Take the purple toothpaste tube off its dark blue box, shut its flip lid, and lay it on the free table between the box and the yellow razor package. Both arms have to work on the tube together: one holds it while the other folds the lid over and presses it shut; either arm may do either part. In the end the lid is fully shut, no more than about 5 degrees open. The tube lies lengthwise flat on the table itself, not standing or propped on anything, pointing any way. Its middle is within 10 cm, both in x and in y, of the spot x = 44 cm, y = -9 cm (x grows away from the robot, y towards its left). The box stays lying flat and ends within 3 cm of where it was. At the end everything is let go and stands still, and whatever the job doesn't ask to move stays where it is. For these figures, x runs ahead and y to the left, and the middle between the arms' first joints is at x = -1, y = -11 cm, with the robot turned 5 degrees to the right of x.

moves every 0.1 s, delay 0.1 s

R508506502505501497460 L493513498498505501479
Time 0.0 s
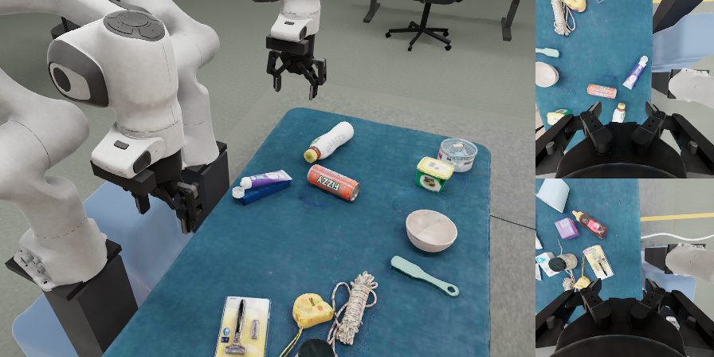C539 R458630379496600502412496548085e356543432 L519628488498600499410499544085e415542542

R516513505511501493460 L487527497497510503479
R520516505513501492460 L483534496496512503482
R523522506516501491460 L479543494494514504491
R525525507517500490460 L477546492493516505500
R523524508516500491460 L478543492493515505500
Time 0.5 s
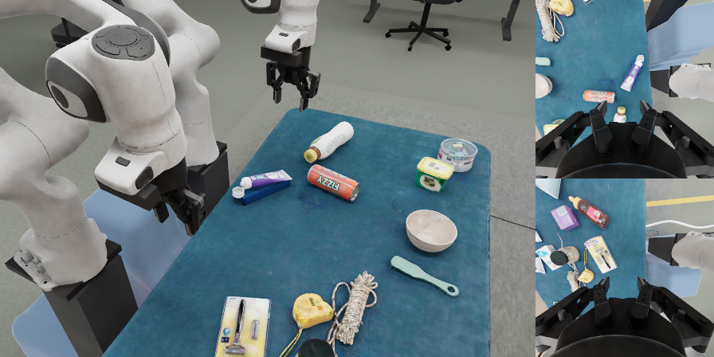C539 R463632380505599514413498549050e359541428 L516637488495600498416497554064e416542543

R523525508517500491460 L478544492493515505500
R524525509517500490463 L479545492492516505500
R523523508515500491472 L481542493493514504500
R524524507516500490481 L481544493493515504500
R525525508516500490490 L482546493492516505500
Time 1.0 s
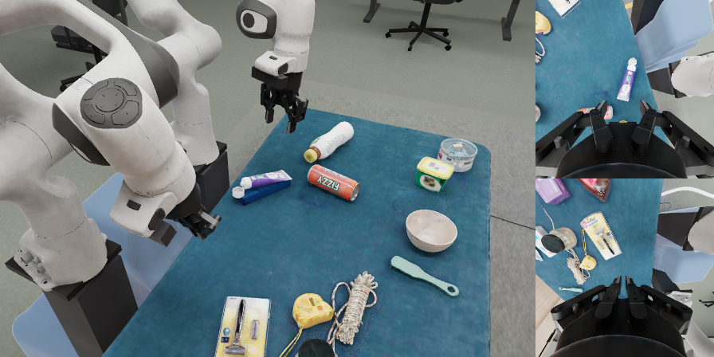C539 R472639382517593533414498550006e366538420 L509652487489599494428497569064e422540544

R523523506515500491500 L483543493493514505500
R524523505515501491500 L484545494493515505500
R527523505516501490500 L485547494493515505500
R526521503514501491499 L487544494494514505500
R527522502514500491499 L490532496496510504500
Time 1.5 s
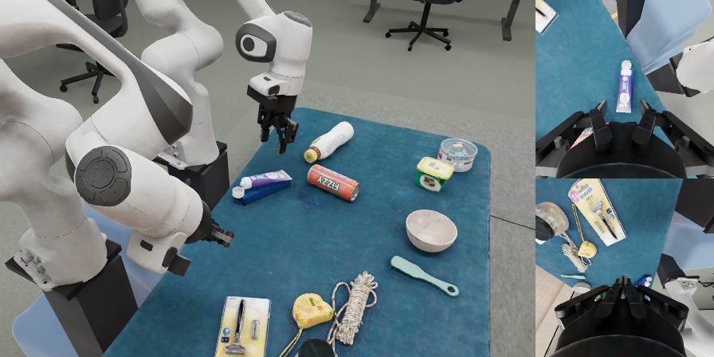C539 R480646386530580551415499552002e375536412 L505667485483598489442499582064e431537542

R527522501514500491499 L494519497498506502500
R525521502514500491499 L497509496498503501500
R518516501510499494499 L498503496
R516514501508499495499 L499501495
R515510502508499495499 L499501496
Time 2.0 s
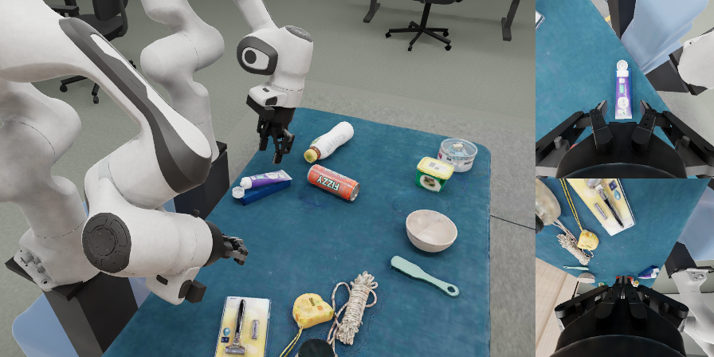C539 R487653387539568562416500554002e389535406 L503673485480597489448498585064e439536539

R514508503508499495499 L498501496
R513509502507499496499 L498501498
R512509502507499496499 L499501499
R511509502507499496499
R511509502507499496499
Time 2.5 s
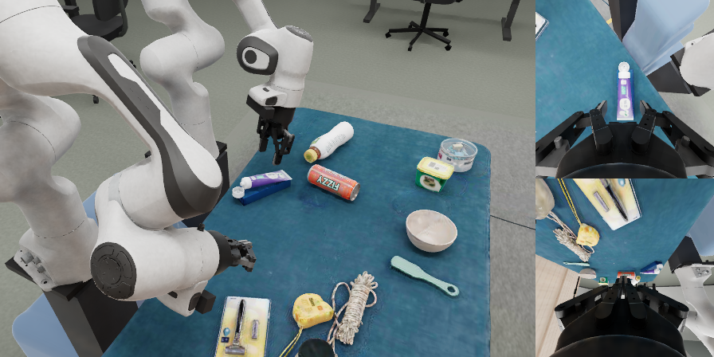C539 R491655388543561567416500554002e398536404 L503673484479597487448500586064e439536539

R509508501505499496499
R507506500504499497499
R505504500503499498499
R503502500
R503501500
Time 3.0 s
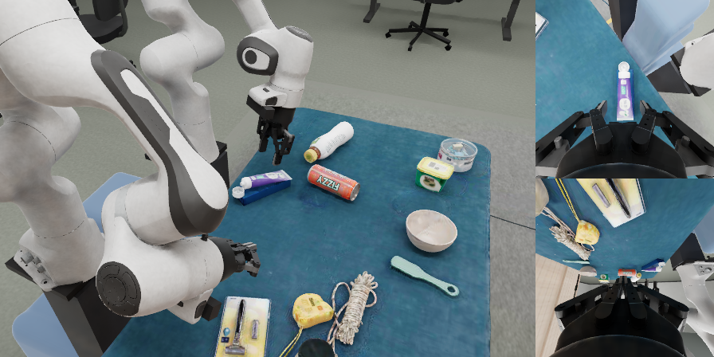C539 R493657388545557569416499554002e403537403 L503673484479597488448500586064e439536539

R502501501
R502502501
R501502501
R501502501
hold
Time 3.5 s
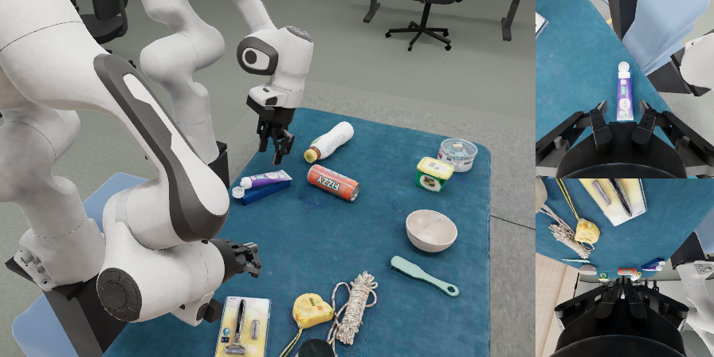C539 R494657388545555570416500554002e405537402 L503673484479597488448500586064e439536539

hold
hold
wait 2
L491511494
L483521489500499500500
L477528486
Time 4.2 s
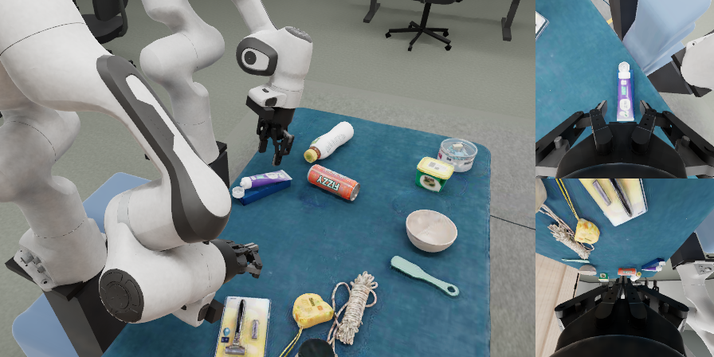C539 R494657388545555571416500554002e405537402 L502674483480597487448501585064e440536538

L480525489
L486524492
L492522494
L495521494
L496520496501500500500
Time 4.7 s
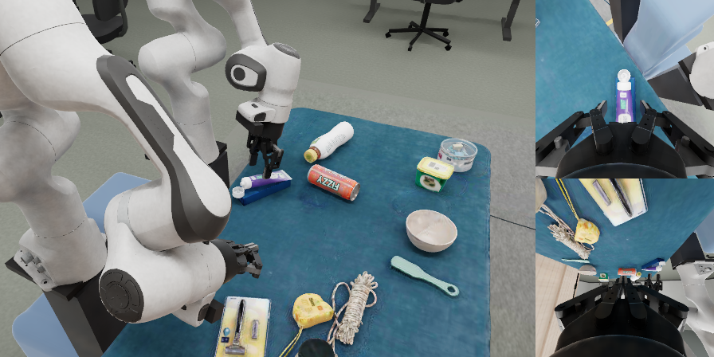C539 R494657388545555571416500554002e405537402 L496683480480597486447501585064e446535534

L497518497
L498515497
L499513498
L499511497
L499510496
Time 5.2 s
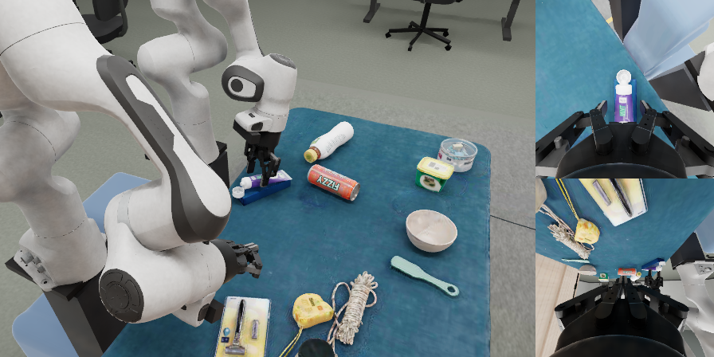C539 R494657388545555571416500554002e405537402 L494688479480597486446501584064e452535527

L500509496
L501507496
L502504497
L503502496
L504500496
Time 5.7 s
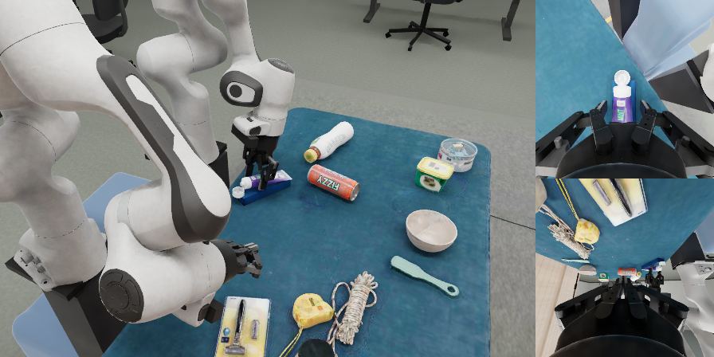C539 R494657388545555571416500554002e405537402 L493691480480597487446500584064e454535524

L504500495
L504500495
L503500495
L502500497
hold
hold
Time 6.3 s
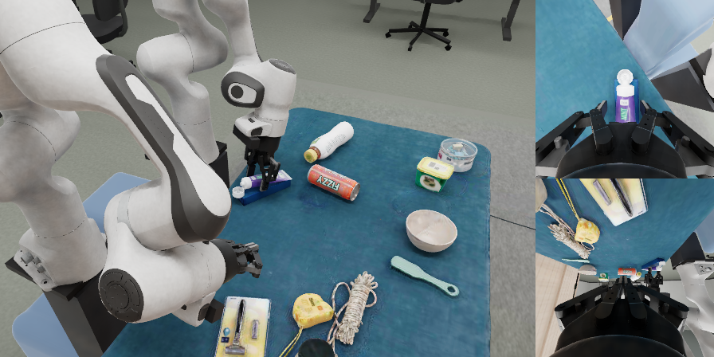C539 R494657388545555571416500554002e405537402 L494691478480597487447501585064e455535523

hold
L498500500
L498499500
L498499500
hold
hold
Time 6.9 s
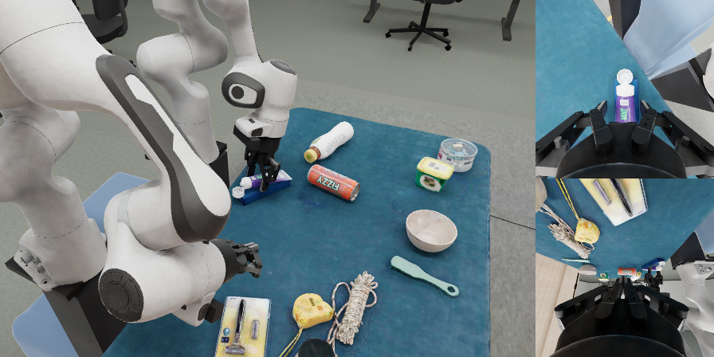C539 R494657388545555571416500554002e405537402 L494691478480597487447500585064e455535522

hold
hold
L500499500500499500460
L500499500500499500460
L500499500500499500460
L500499500500499500460
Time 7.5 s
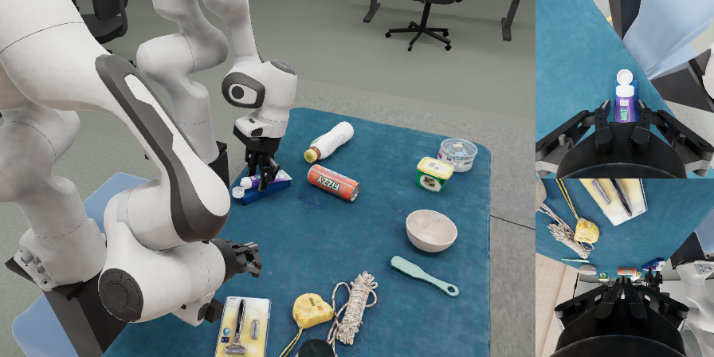C539 R494657388545555571416500554002e405537402 L494691478479597487447500585047e455535522

L500499500500499500460
L500499500500499500464
L500499500500499500464
L500499500500499500464
hold
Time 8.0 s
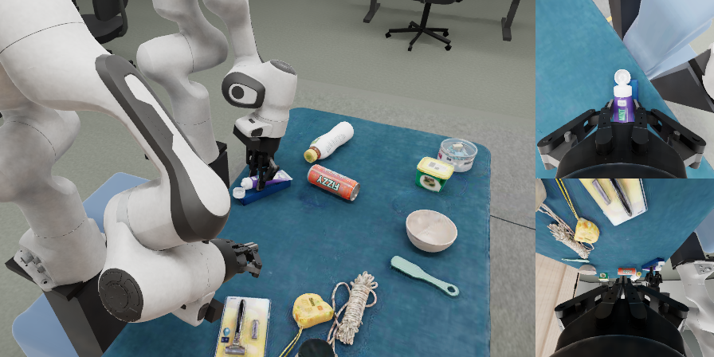C539 R494657388545555571416500554002e405537402 L494691478479597487447500585036e455535522

hold
hold
hold
L502485496499499500490
L503471492499499501490
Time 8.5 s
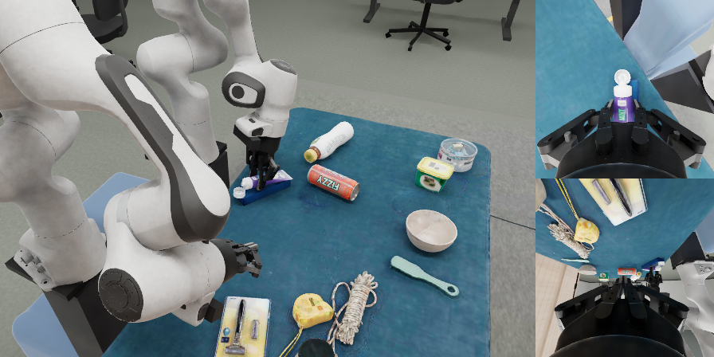C539 R494657388545555571416500554002e405537402 L494691478479597487446500584036e454535524

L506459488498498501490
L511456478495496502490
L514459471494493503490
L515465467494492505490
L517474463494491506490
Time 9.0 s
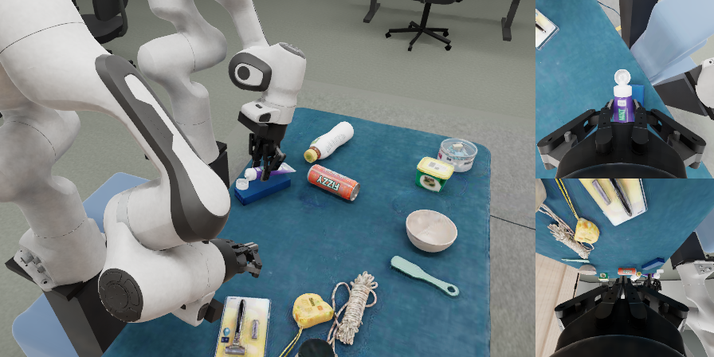C539 R494657388545555571416500554002e405537402 L497678472476595481441501581034e447535533

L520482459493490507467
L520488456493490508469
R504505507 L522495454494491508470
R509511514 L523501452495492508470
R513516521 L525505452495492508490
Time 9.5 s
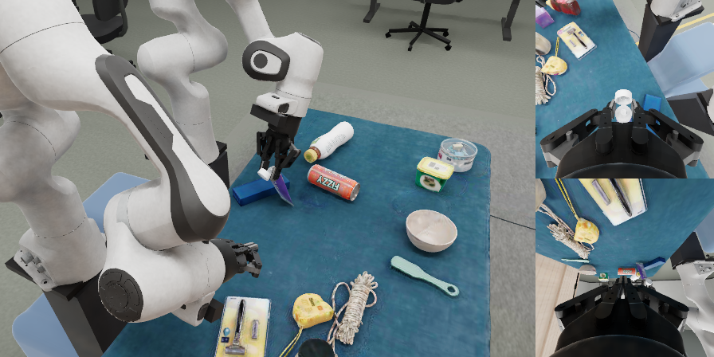C539 R494657389545555571416499554002e405537402 L503668457472590467429504571030e449535531

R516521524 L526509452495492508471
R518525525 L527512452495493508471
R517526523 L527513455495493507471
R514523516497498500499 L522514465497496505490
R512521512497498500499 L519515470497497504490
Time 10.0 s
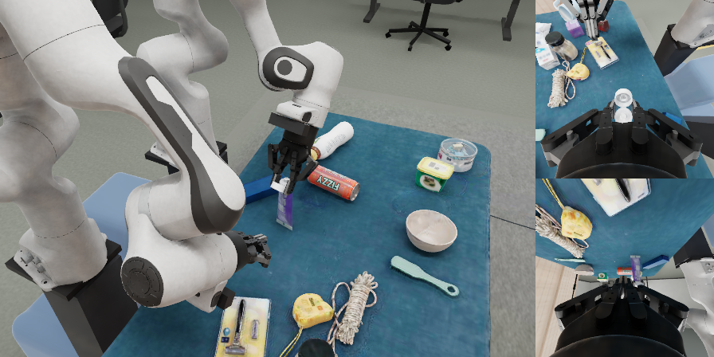C539 R498661398545554571416498554002e409538404 L511666441468584455420502560029e458536519

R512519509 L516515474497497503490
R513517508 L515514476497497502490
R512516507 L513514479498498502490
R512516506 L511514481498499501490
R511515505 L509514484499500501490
